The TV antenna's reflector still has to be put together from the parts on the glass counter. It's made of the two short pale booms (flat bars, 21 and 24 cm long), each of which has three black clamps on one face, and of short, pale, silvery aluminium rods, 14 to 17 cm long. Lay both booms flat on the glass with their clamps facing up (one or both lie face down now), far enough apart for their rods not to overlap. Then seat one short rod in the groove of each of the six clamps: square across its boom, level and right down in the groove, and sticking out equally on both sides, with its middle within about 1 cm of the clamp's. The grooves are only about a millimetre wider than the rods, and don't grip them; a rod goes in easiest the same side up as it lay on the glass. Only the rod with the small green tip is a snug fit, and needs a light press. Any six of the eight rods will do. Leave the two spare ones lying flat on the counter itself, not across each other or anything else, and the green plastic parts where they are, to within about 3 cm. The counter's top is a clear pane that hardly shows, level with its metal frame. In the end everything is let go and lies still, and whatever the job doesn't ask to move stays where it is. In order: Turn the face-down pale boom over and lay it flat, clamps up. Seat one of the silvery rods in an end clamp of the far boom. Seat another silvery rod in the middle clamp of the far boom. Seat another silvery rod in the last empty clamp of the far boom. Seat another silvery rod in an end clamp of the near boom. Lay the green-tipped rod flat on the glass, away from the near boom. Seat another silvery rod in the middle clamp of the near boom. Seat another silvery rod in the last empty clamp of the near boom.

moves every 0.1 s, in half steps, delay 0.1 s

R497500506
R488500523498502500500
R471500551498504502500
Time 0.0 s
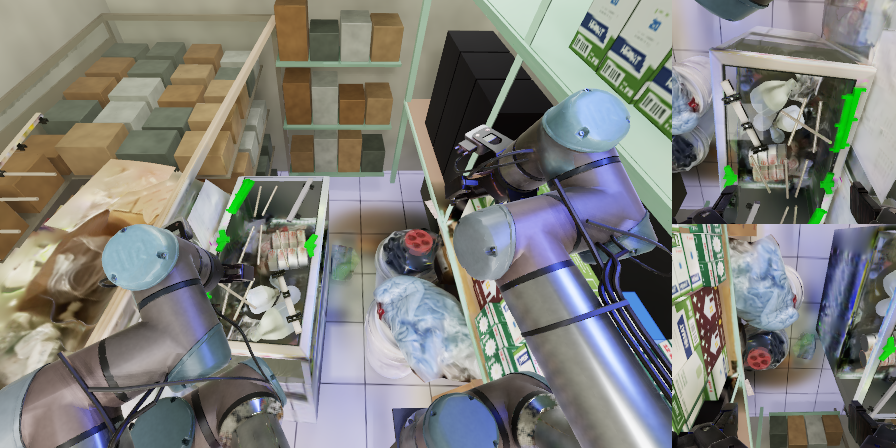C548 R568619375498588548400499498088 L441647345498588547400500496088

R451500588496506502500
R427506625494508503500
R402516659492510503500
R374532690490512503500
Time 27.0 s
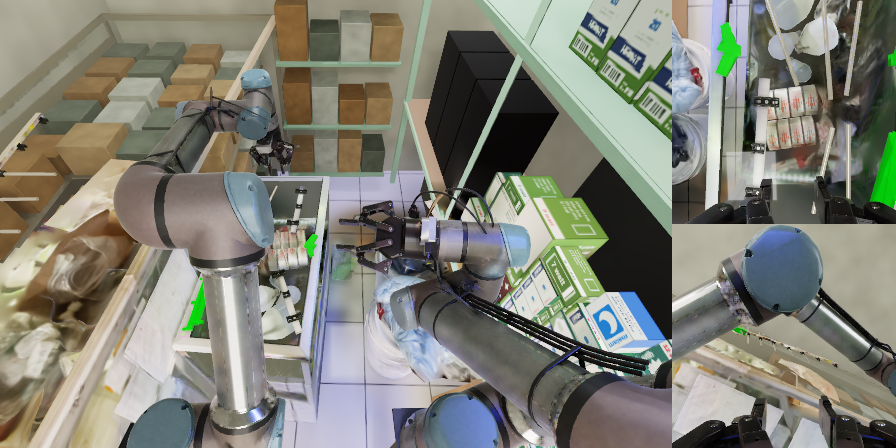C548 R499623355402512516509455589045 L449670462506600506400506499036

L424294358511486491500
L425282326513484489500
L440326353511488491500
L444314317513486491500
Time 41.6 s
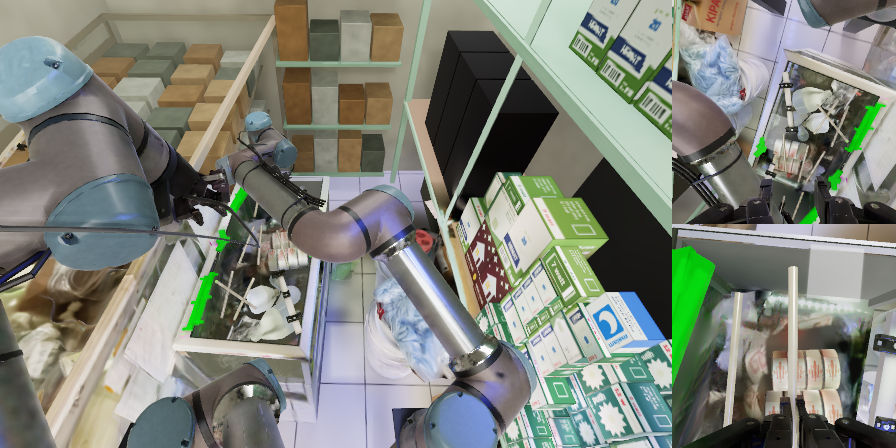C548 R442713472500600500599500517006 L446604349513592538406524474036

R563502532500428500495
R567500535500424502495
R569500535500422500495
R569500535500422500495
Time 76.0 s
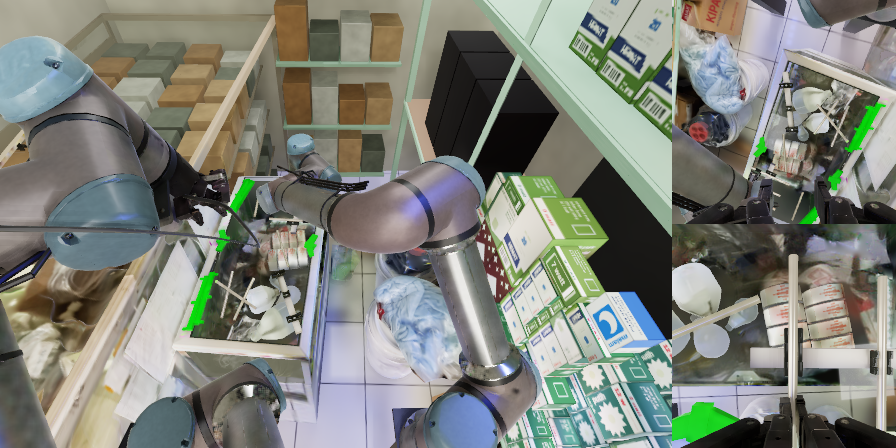C548 R474715445500600500507500600006 L446604349513592538406524474036

R502496502
hold
hold
hold
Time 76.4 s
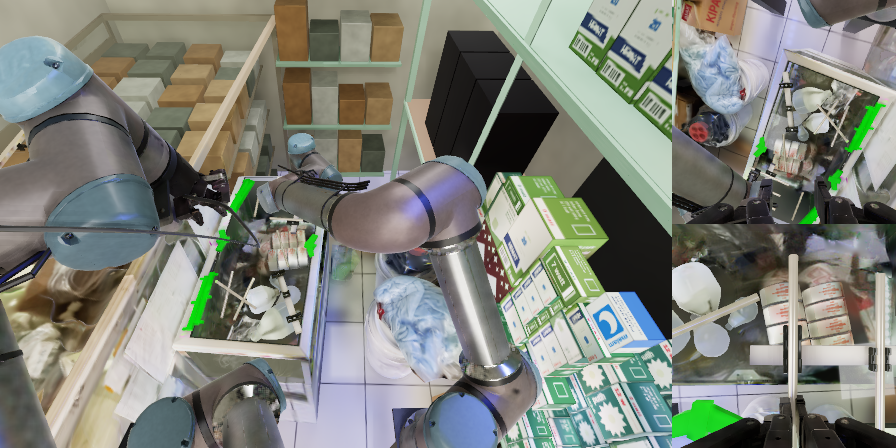C548 R474714446500600500507500600006 L446604349513592538406524474036

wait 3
R498504498
R498506498
R498508498
R498510498
R498510498
R500512498
R500514498
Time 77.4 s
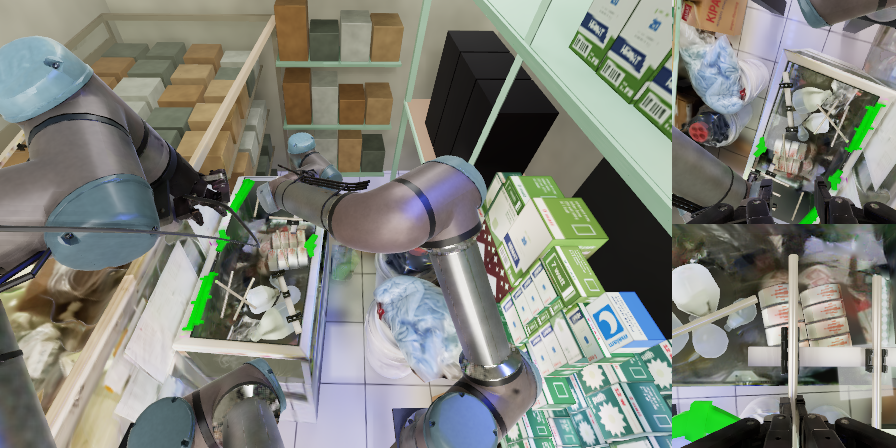C548 R474714446500600500507500600006 L446604349513592538406524474036

R500514496
R500514496
R500514496
R500514496
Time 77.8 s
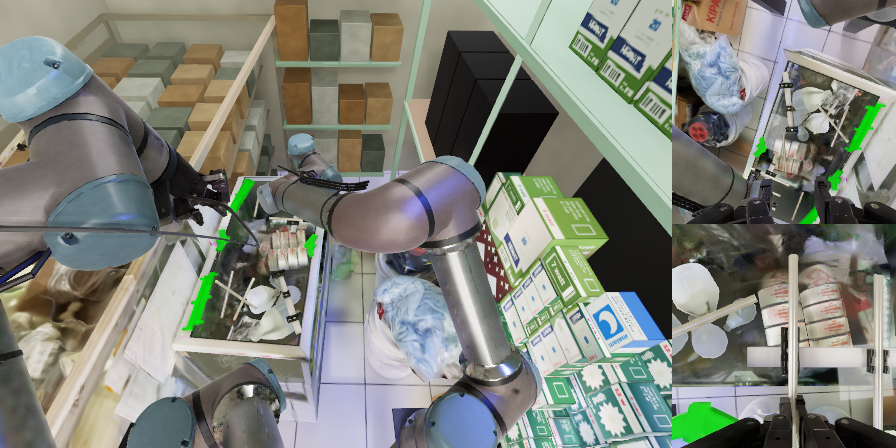C548 R474715446500600500507500600006 L446604349513592538406524474036

R500514496
R500514496
R500512496
R500510496
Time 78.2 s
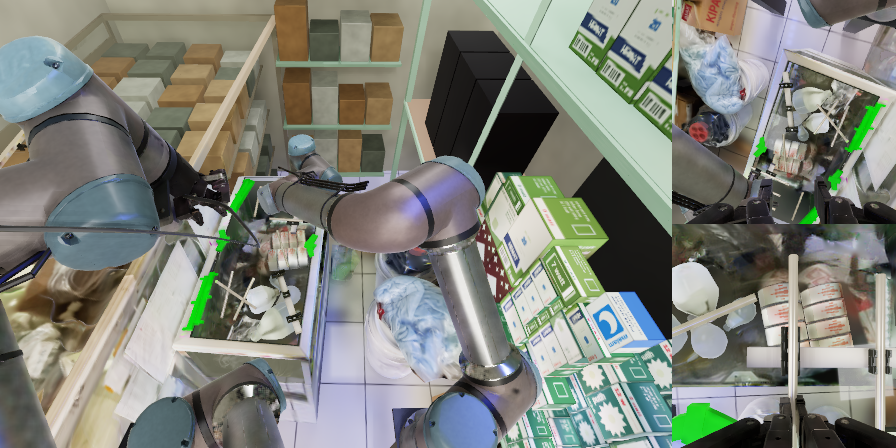C548 R474716446500600500507500600006 L446604349513592538406524474036

R500510498
R500508496
R500508496
R500508496
R500506496
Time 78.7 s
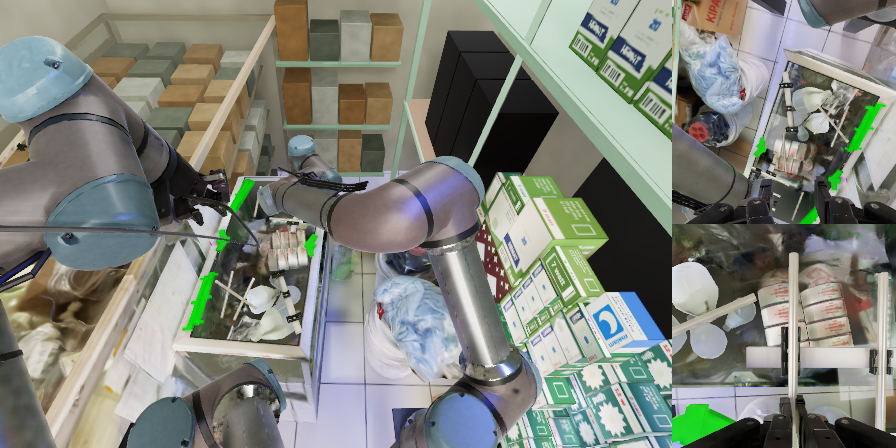C548 R474716446500600500507500600006 L446604349513592538406524474036

R500506498
hold
hold
hold
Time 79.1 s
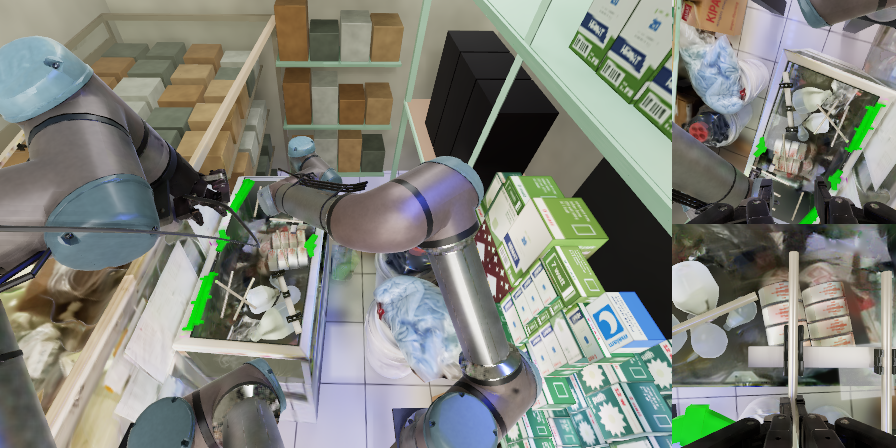C548 R474717446500600500507500600006 L446604349513592538406524474036

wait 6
R500498502
hold
hold
hold
hold
hold
R500504500
R500508500
R500510500
R500510500
R500508500
R502506500
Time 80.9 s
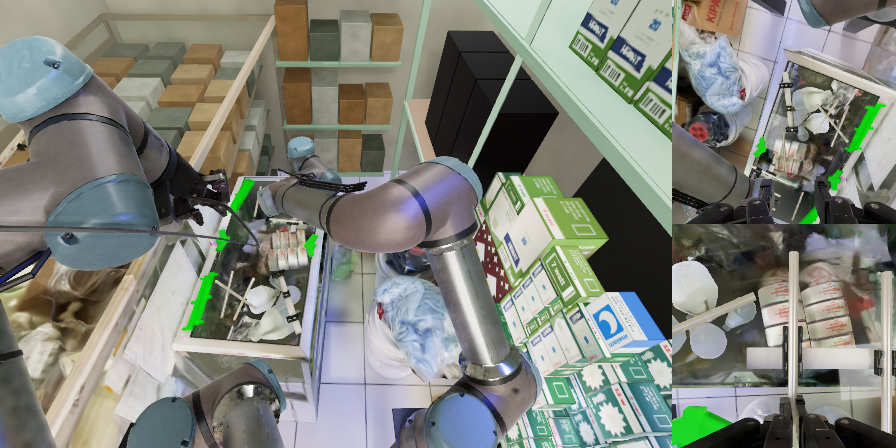C548 R473718446500600500507500600006 L446604349513592538406524474036

R502504498500500500531
R502504498500500500531
R502502498500500500531
R500502500500500500531
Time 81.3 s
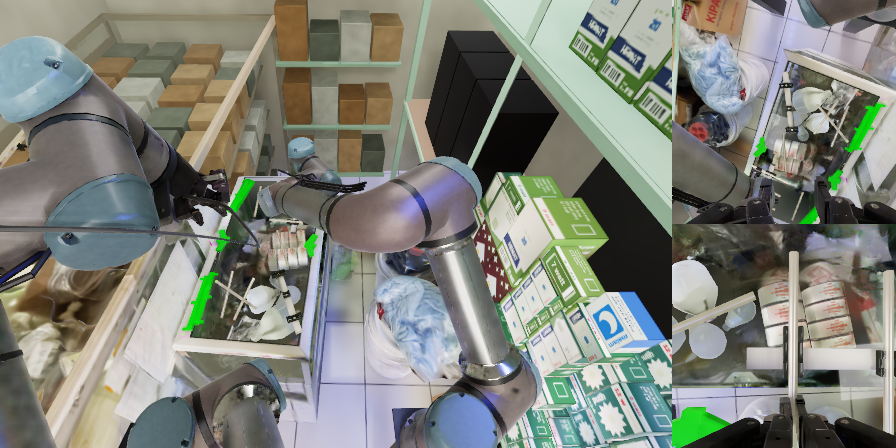C548 R474718446500600500507500600020 L446604349513592538406524474036

R500500500500500500516
hold
hold
hold
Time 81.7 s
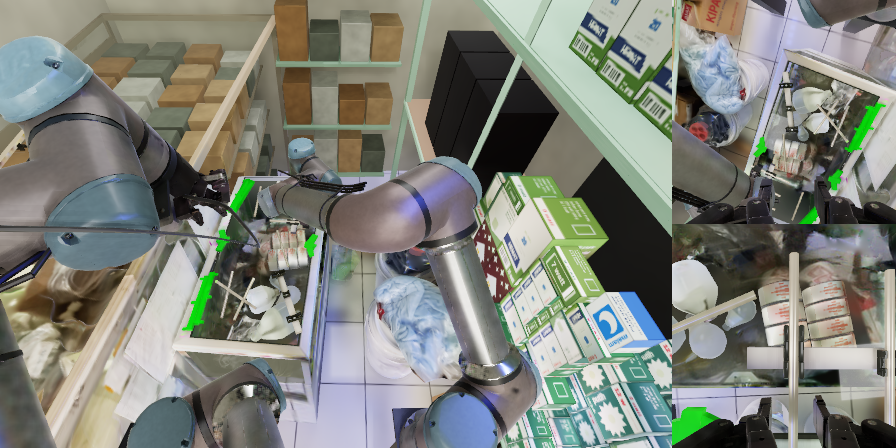C548 R474718446500600500507500600036 L446604349513592538406524474036

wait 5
R500496500
R500492500
R502482500
R504472500
R506462501
R506456501
R506464501
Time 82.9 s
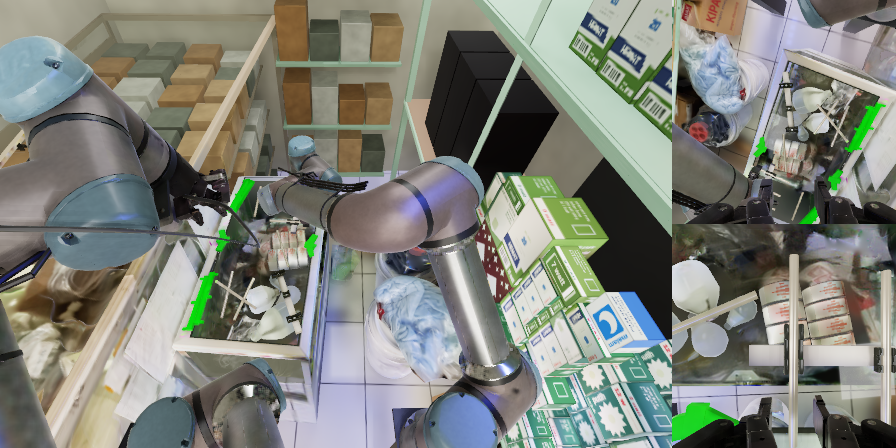C548 R474716446500600499507500600036 L446604349513592538406524474036

R504472500
R502482500
R500490500
R500494502
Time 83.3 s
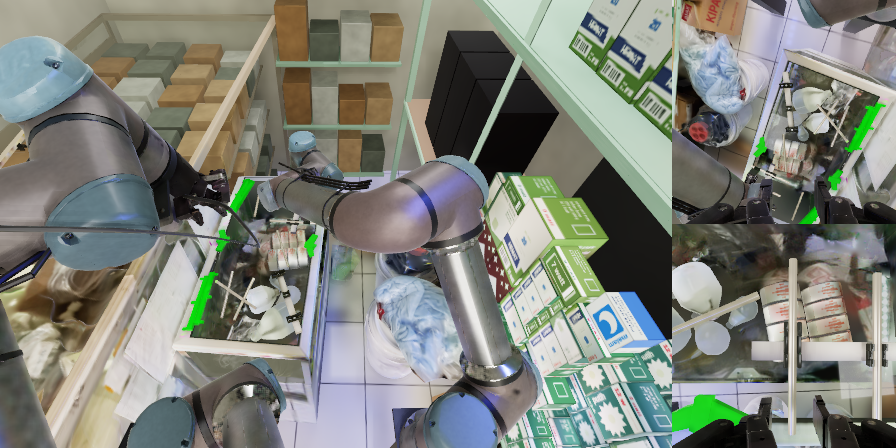C548 R475712446500600500507500600036 L446604349513592538406524474036

hold
hold
hold
hold
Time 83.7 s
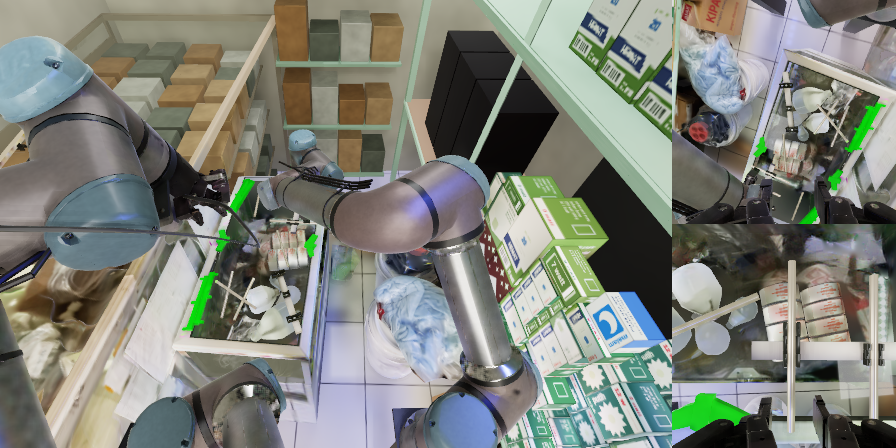C548 R475712446500600500507500600036 L446604349513592538406524474036

hold
R498504498500502500500
R495504491500508500500
R490504483500514500500
R485504470500524500500
R476502459500534500500
R471500449500544500500
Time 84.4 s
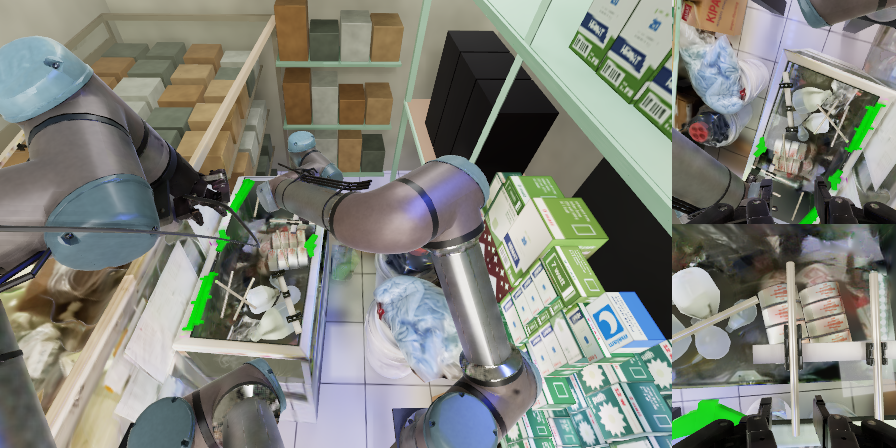C548 R473712444500600500514500599036 L446604349513592538406524474036

R466500440500552500500
R463502432500560500500
R461502426500566500500
R462502420500570500500
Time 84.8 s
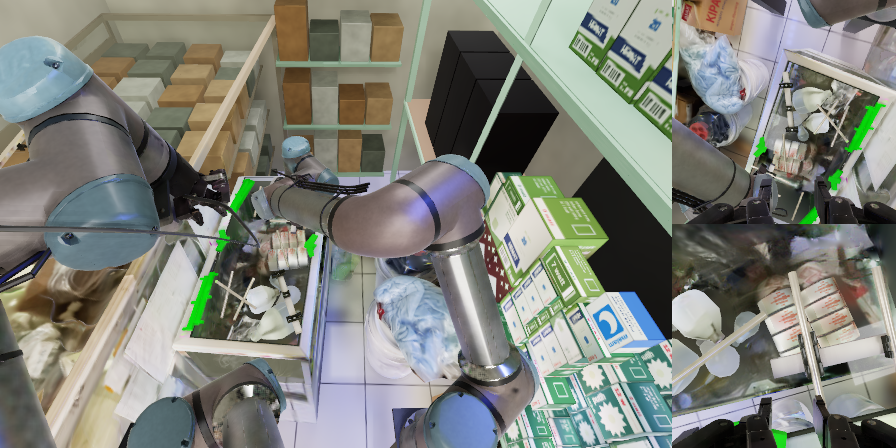C548 R469713437500600500536500593036 L446604349513592538406524474036

R462502416500572500500
R463502412500574500500
R465502412500574500500
R467504412500574500500
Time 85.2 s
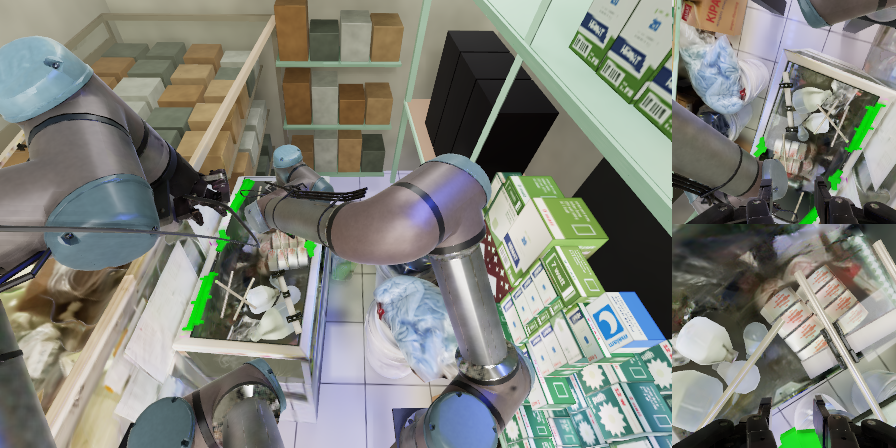C548 R465713427500600500562500578036 L446604349513592538406524474036

R470504415500572500500
R474504419500568498500
R477504425500564498500
R481504432500558500500
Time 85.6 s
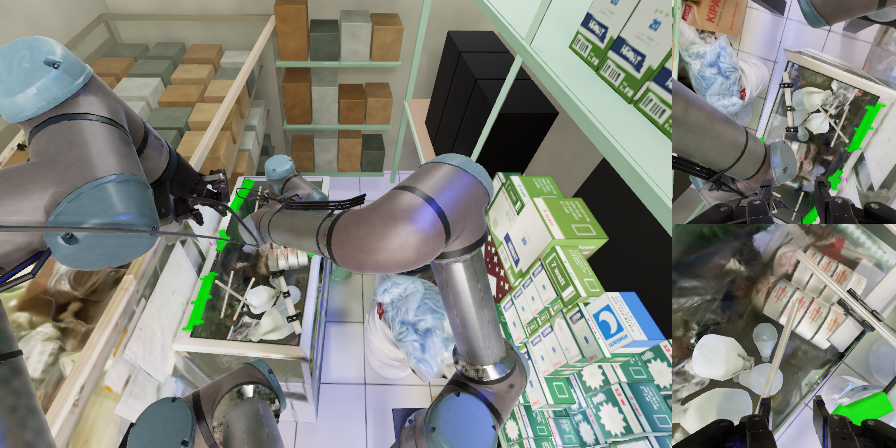C548 R461714417500600500583500556036 L446604349513592538406524474036

R486502442500550500500
R489502453500540500500
R491500465500528500500
R494500475500518500500
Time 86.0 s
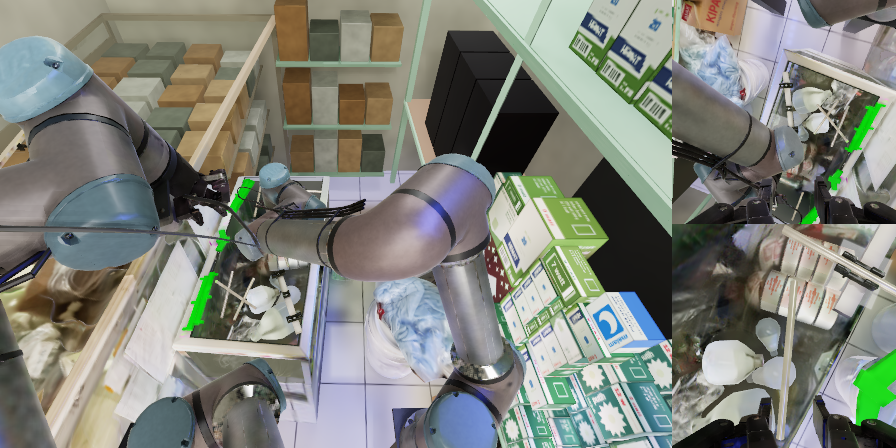C548 R459714411500600500592500539036 L446604349513592538406524474036

R497500486500510500500
R499500492
R501500494
hold
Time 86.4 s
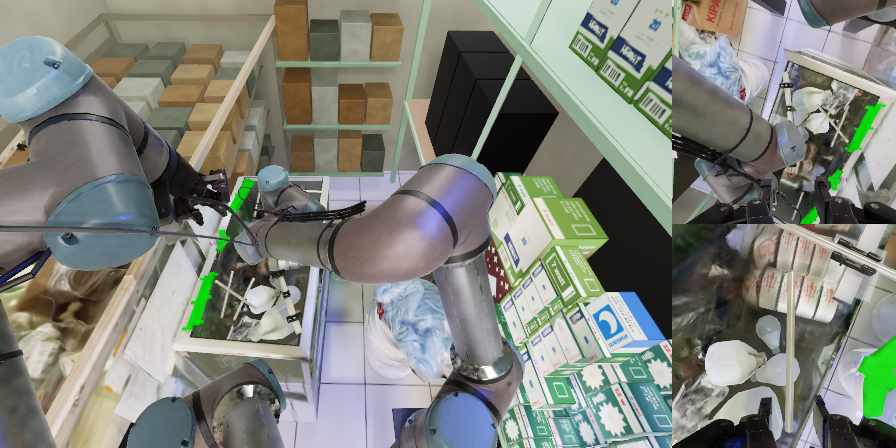C548 R459714409500600500594500535036 L446604349513592538406524474036

hold
hold
hold
hold
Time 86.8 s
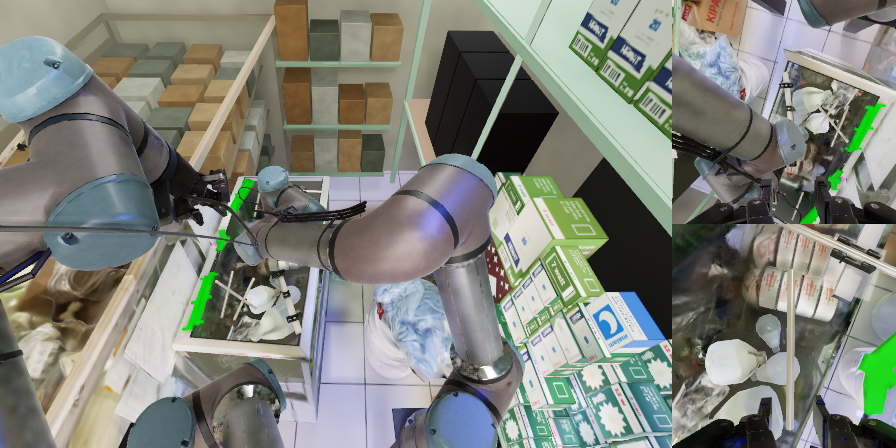C548 R459714409500600500594500534036 L446604349513592538406524474036

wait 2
R500510502500500500490
R500520502500500500490
R500530500500500500490
R500538500
R500532500
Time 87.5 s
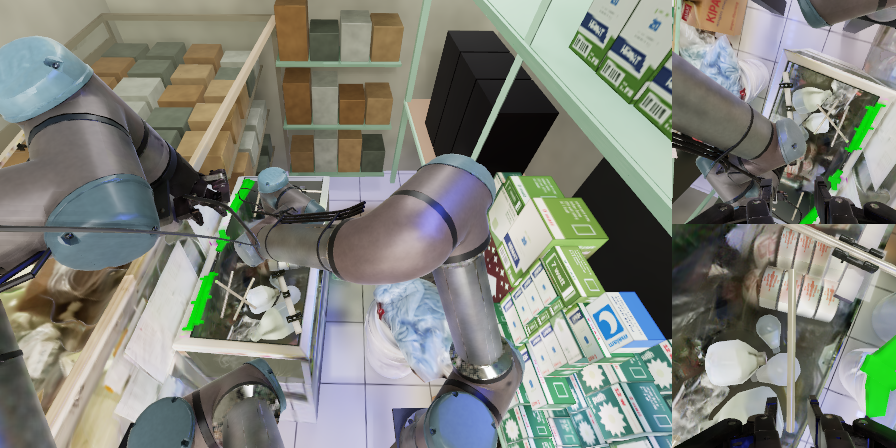C548 R459716409500600500594500535026 L446604349513592538406524474036

R500532498
R500532498
R500530498
R500524498
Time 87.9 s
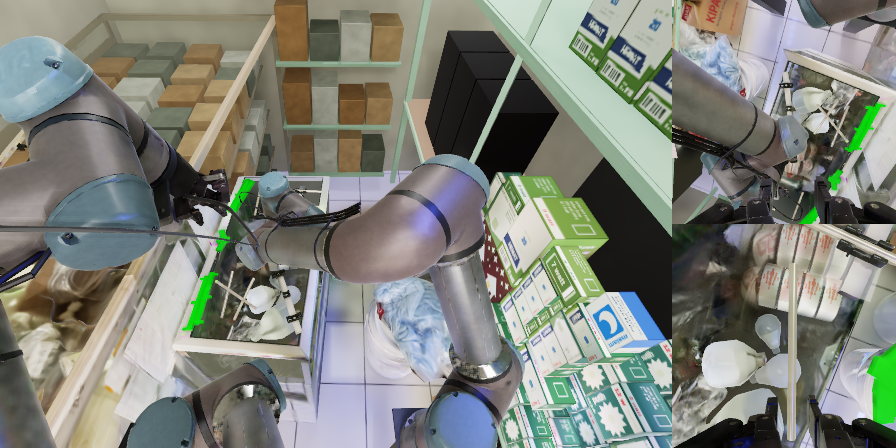C548 R459719409500600500594500535026 L446604349513592538406524474036

R500516500
R500510500500500500492
R500508500500500500492
R500506500500500500474
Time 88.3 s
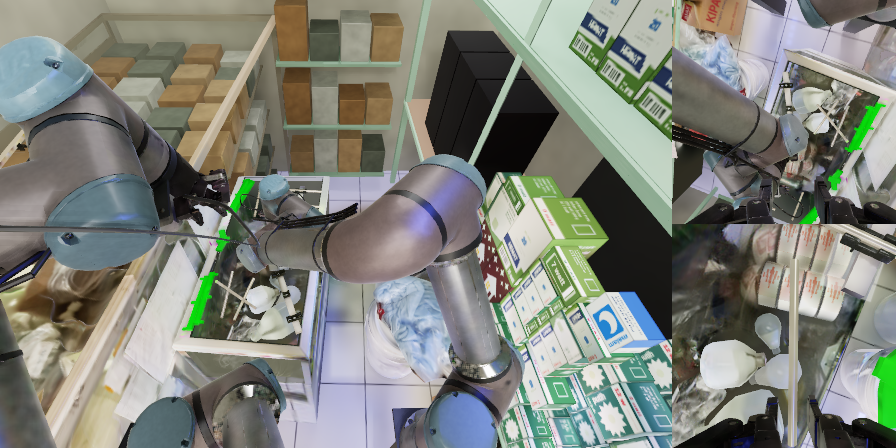C548 R459721409500600500594500535026 L446604349513592538406524474036

R502506498498500500474
R502496498498500498481
R502486498498500500482
R500476500500500500495
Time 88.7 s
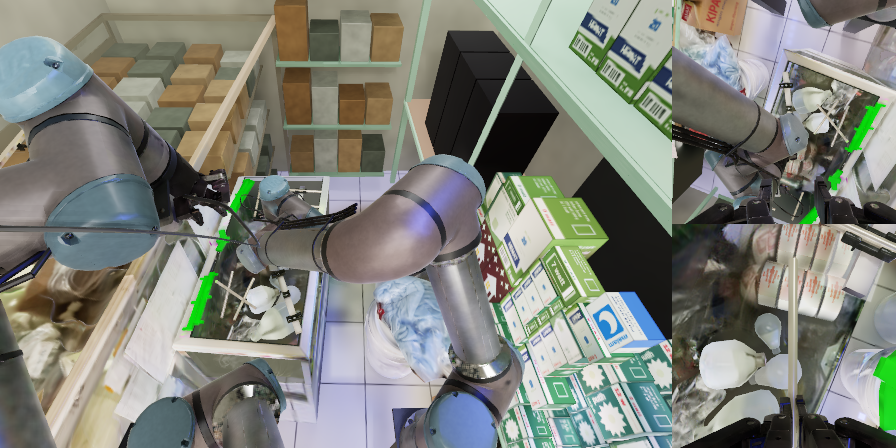C548 R459721409500600500594500535006 L446604349513592538406524474036

R500468500500500500495
R498462502500500500494
R498460502
R498460502
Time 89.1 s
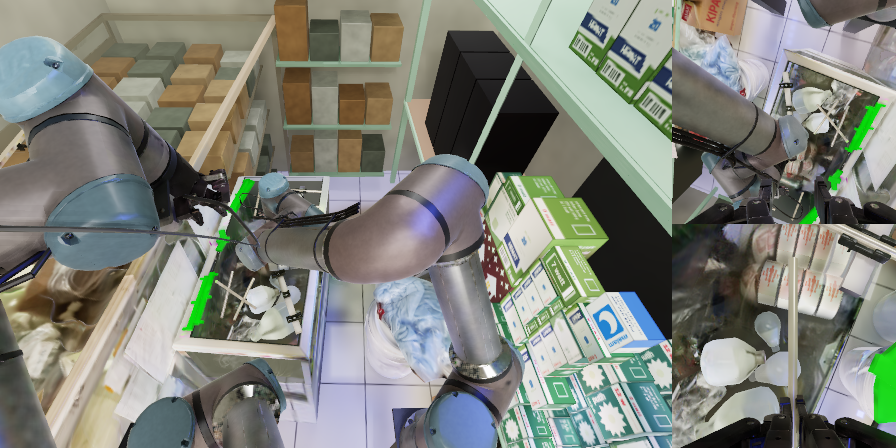C548 R459718408500600500594500535006 L446604349513592538406524474036

R498460502
R498468502
R498476502
R498484502
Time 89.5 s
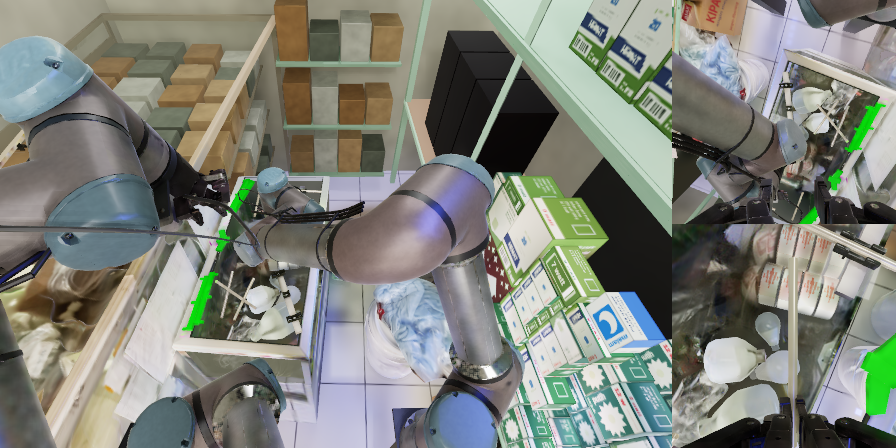C548 R459715408501600499594500535006 L446604349513592538406524474036

R498488502
R498492502
R500494502
hold
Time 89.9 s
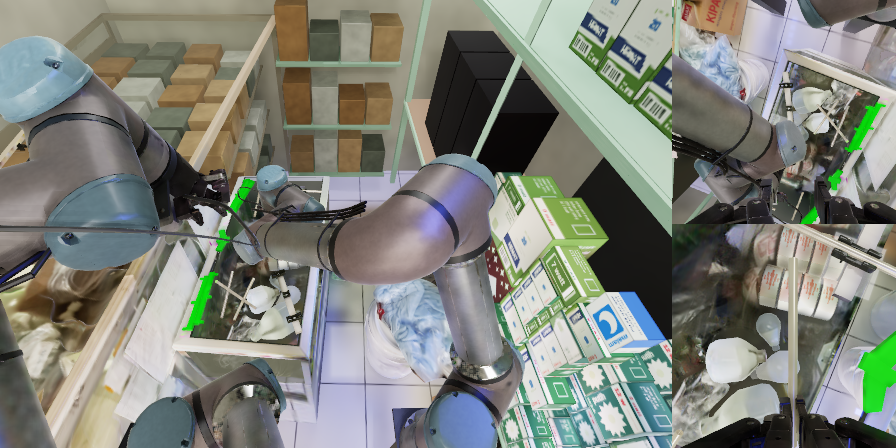C548 R459713409500600500594500535006 L446604349513592538406524474036

hold
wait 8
R500502496500498500494
R503502490500492500494
R504500478500482500494
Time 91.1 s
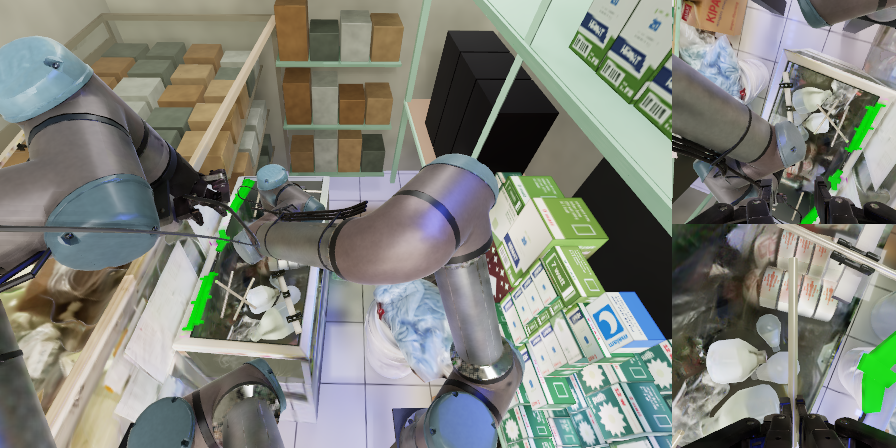C548 R459713409500600500594500535006 L446604349513592538406524474036

R507496467500468500495
R511492453500456500495
R514490439500444500495
R519490428500432500495
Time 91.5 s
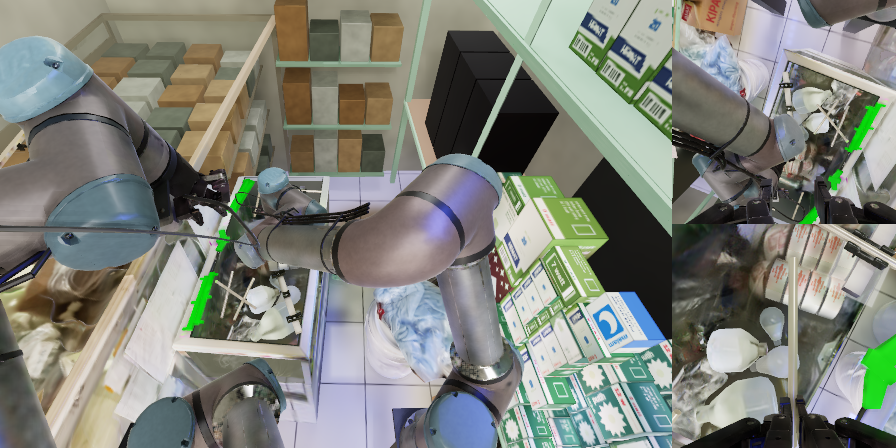C548 R461713404501600499588500548006 L446604349513592538406524474036

R525490416500424502495
R531490409500414502495
R536492401500408502495
R540494398500404502495
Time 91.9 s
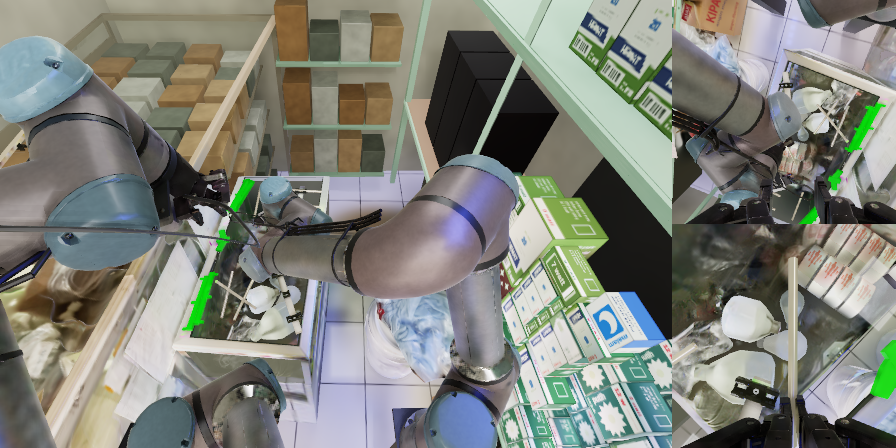C548 R464712394500600499568500574006 L446604349513592538406524474036

R545496396500400500495
R549498396500400500495
R551500397502400500495
R552502401502402502495
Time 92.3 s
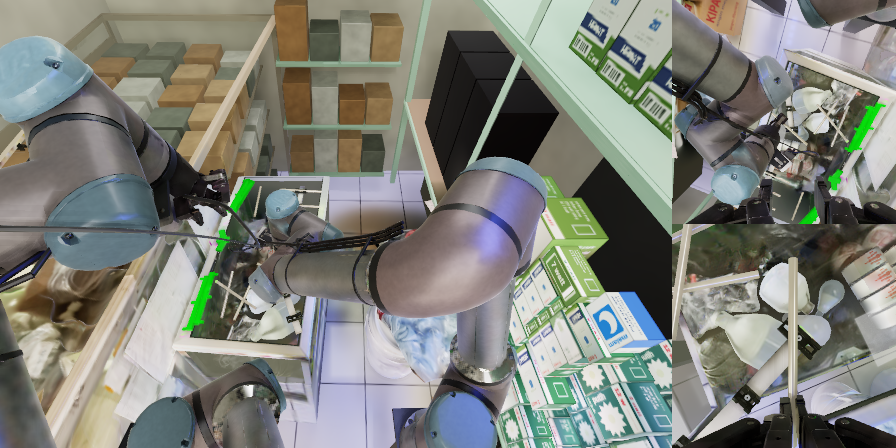C548 R470712382501600499532500595006 L446604349513592538406524474036

R554504405502406502495
R553504413500410502495
R550506421500418500495
R545506430500426500495
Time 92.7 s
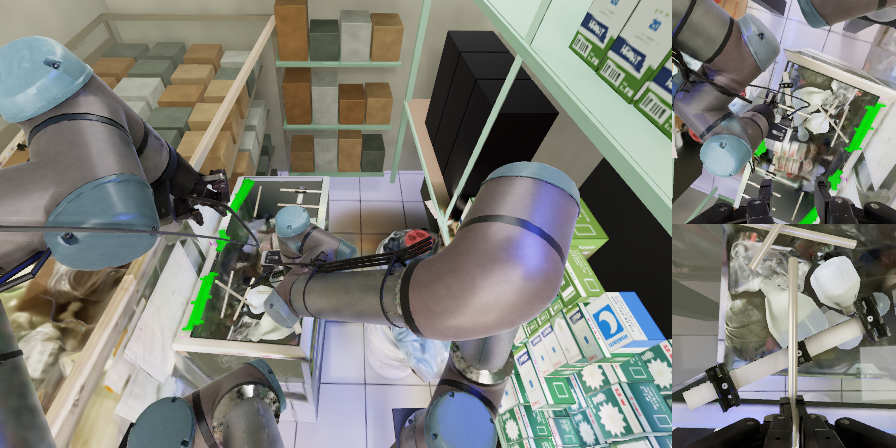C548 R476713371500600500494500600006 L446604349513592538406524474036

R540506440500436500494
R531504451500448500495
R524502464500462502495
R514500477500476502495
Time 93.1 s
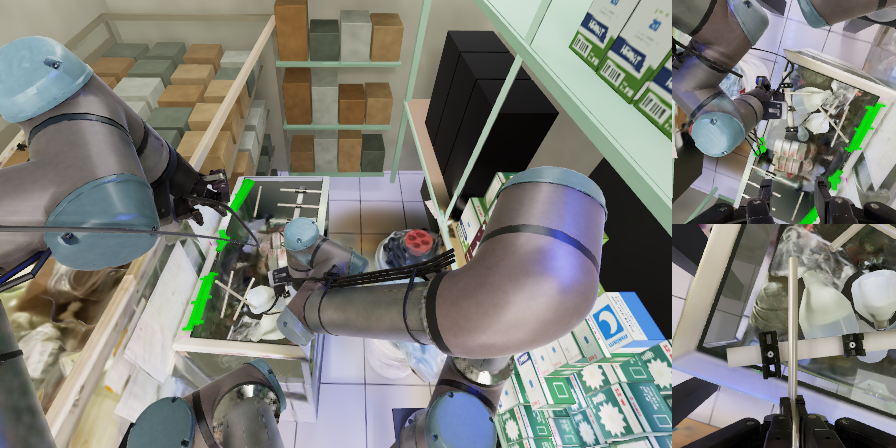C548 R481714364501600500469500595006 L446604349513592538406524474036

R507500487500486502494
R503498494500494500494
hold
hold
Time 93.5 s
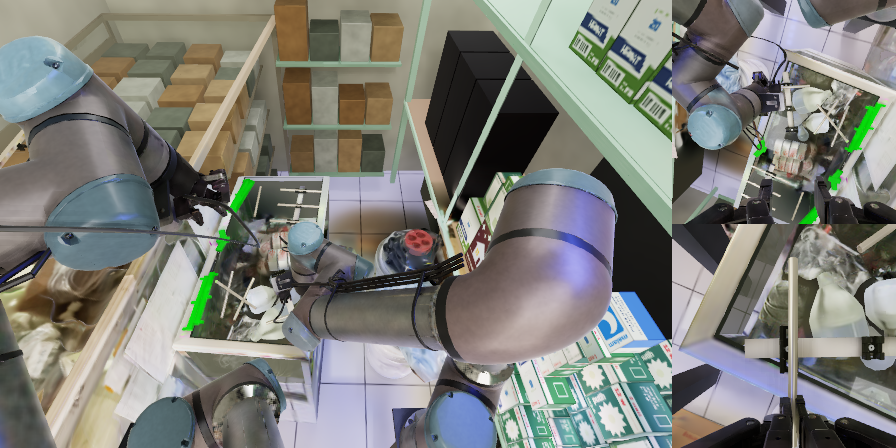C548 R482714362500600500463500593006 L446604349513592538406524474036

hold
hold
R496498500
R496498500
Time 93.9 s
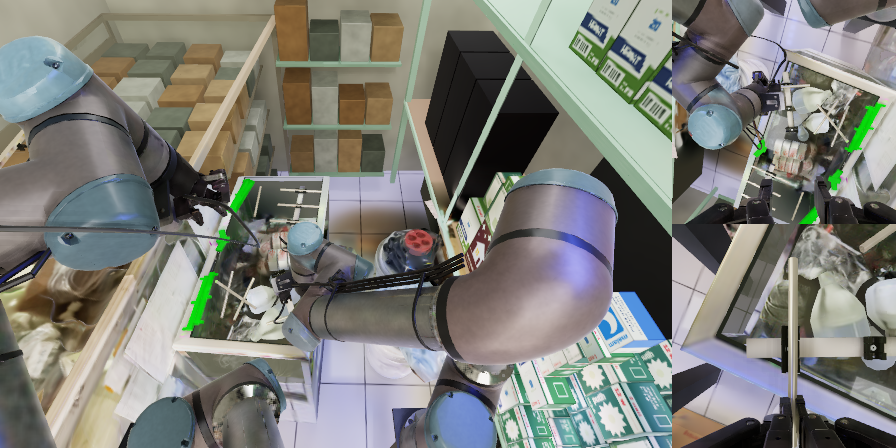C548 R482714362501600500463501593006 L446604349513592538406524474036

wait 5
R502504500
R502506500500498500494
R502508498
R502510498
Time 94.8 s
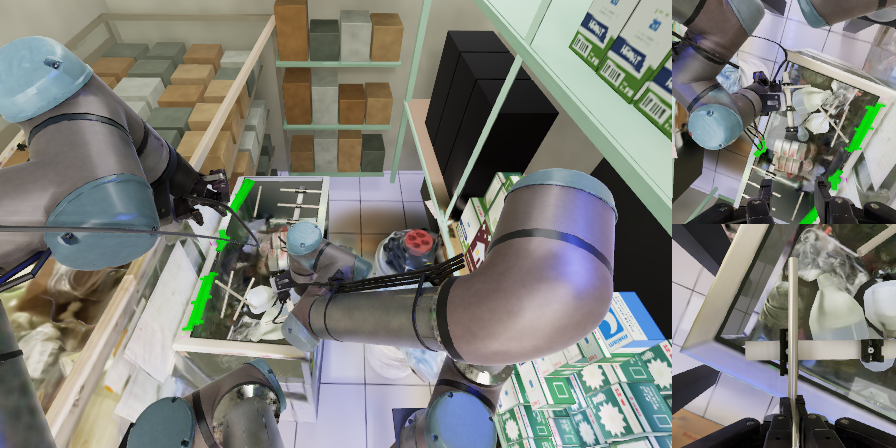C548 R482714362500600500463500593006 L446604349513592538406524474036

R504510496
R502510496
R502510496
R502510498
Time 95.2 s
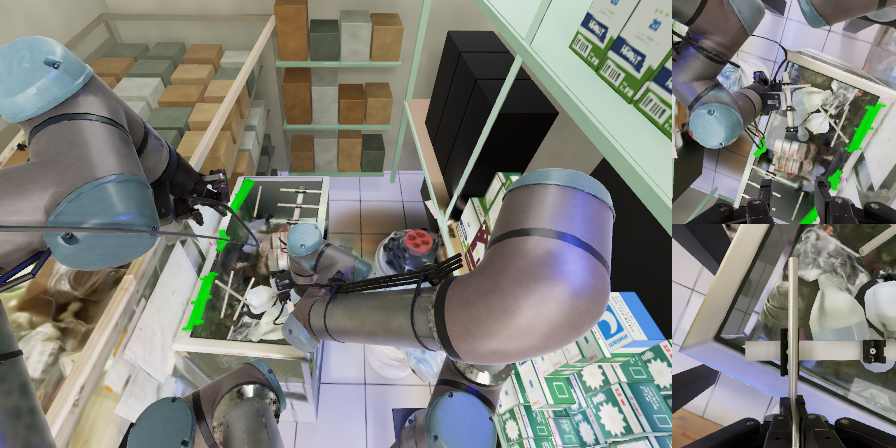C548 R482715362500600500463500593006 L446604349513592538406524474036

R502510498
R502510498
R504510498
R504510498
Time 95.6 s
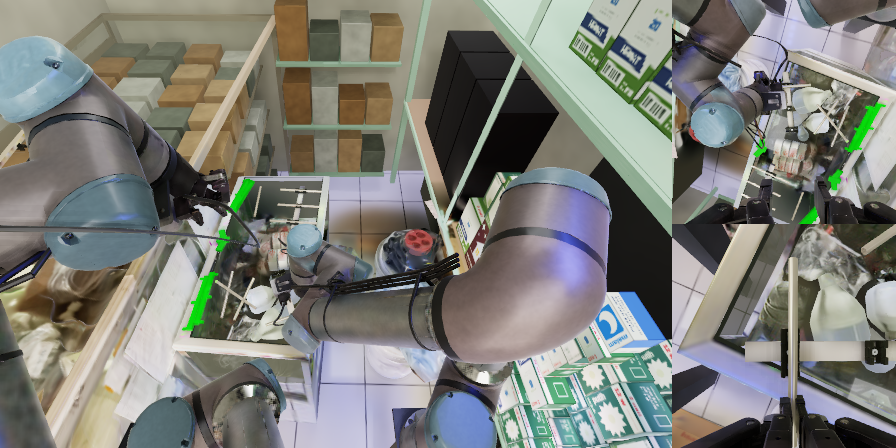C548 R482715362500600500463500593006 L446604349513592538406524474036

R504512498
R502510498
R504510498
R504508498
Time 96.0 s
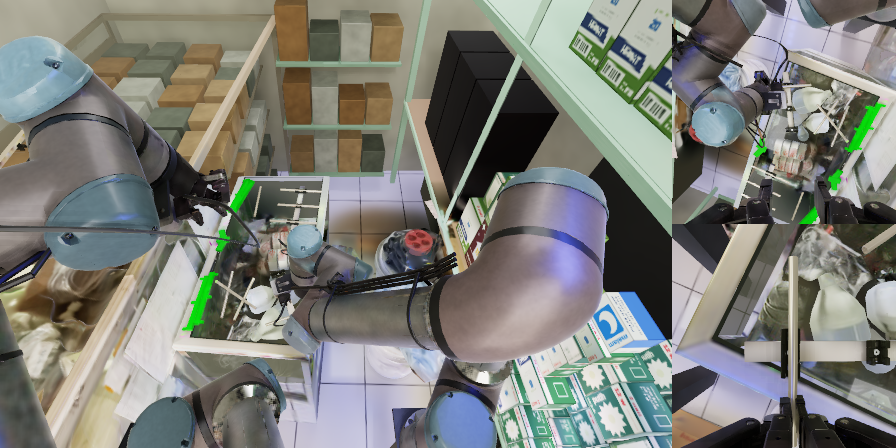C548 R482716362500600500463500593006 L446604349513592538406524474036

R504506498
R504506498
R504504498
R504504498
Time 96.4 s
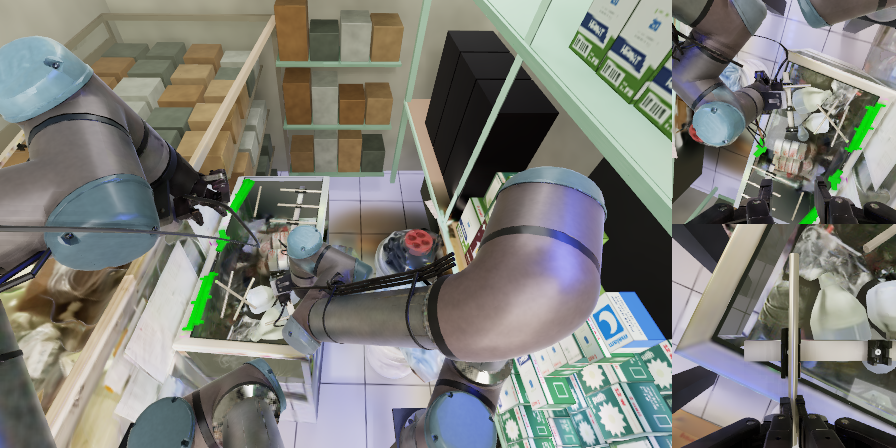C548 R482717362500600500463500593006 L446604349513592538406524474036

R502504498
hold
hold
hold
